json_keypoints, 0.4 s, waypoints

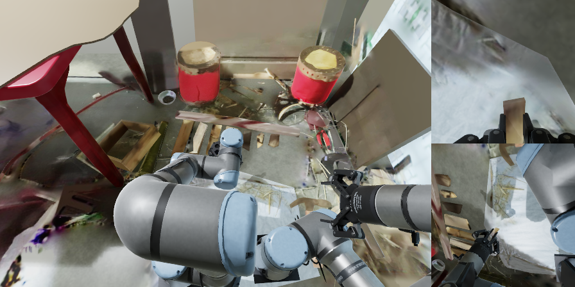R 75 -243 434, 37 29 -88, -92 21 -32, 88. L 325 -40 71, -1 0 -100, 59 -81 0, 20. Camera -101 29 1006, 55 -2 -84, -7 -100 -2
{"right": {"points": [30.9, -278.1, 539.5, 125.1, -254.4, 450.9, 25.7, -232.3, 416.3]}, "left": {"points": [325.2, -39.9, 190.9, 336.6, -56.0, 70.8, 312.7, -23.3, 71.0]}}

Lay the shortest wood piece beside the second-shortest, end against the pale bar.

{"right": {"points": [30.8, -278.1, 539.6, 125.1, -254.3, 451.0, 25.6, -232.1, 416.5]}, "left": {"points": [427.7, -128.8, 207.3, 430.7, -138.2, 87.3, 424.8, -119.1, 87.3]}}
